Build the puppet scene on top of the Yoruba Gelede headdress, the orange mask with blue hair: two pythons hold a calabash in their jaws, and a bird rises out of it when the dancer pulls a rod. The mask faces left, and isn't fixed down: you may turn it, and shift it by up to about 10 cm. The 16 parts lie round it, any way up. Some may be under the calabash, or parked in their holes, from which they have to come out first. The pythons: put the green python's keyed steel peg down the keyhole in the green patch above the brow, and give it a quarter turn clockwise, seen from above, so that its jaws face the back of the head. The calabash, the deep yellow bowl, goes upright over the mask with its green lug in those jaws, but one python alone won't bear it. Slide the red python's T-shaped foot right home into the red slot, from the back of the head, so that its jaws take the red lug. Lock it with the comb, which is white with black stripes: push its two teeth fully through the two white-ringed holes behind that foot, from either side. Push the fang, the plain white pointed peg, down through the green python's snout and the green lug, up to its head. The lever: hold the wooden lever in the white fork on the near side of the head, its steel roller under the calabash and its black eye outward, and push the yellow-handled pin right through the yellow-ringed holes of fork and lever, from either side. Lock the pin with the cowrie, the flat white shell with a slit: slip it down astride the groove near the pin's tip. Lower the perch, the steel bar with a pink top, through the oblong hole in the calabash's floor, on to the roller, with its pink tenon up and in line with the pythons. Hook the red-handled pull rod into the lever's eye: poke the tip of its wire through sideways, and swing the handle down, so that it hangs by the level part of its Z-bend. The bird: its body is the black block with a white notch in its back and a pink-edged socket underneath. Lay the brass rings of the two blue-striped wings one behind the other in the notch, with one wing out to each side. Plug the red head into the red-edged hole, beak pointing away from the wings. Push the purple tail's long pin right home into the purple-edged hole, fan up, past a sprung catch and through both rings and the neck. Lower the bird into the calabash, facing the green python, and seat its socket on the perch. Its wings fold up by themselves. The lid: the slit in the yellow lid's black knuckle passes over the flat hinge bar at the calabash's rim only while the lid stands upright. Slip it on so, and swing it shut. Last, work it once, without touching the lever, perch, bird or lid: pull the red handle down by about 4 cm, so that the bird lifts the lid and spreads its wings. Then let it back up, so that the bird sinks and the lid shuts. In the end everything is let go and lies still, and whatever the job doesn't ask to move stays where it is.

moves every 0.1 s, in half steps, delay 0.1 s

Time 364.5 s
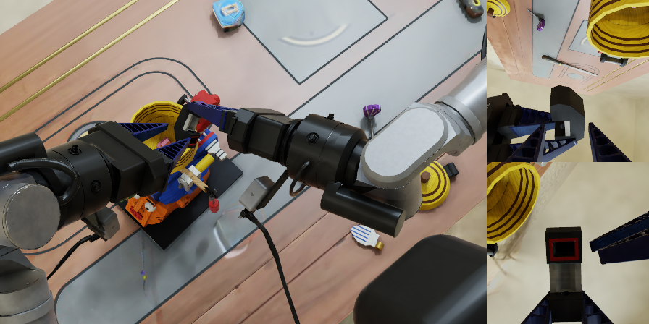C569 R484714353415533541452419467024e599689354 L479715342556565552423517561039e453705251

R515534482483514495490 L465524449496500525500
R513534478482514496490 L461532444497500527500
R513534478482512496490 L461530444496500525500
R514534480482514496490 L461530444496500525500
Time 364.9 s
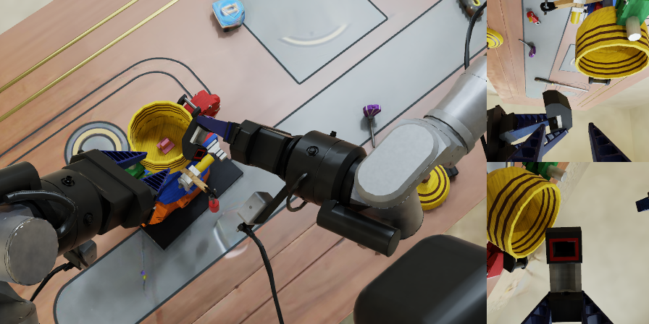C569 R487722350421541545447417482024e594689354 L472718332544574551421505561039e450703242

R514534480482516496490 L460528442497500527500
R514534480482514496490 L461528444496500525500
R515534482482512496490 L462530443496500525500
R514536480482514496490 L460530442495500527500
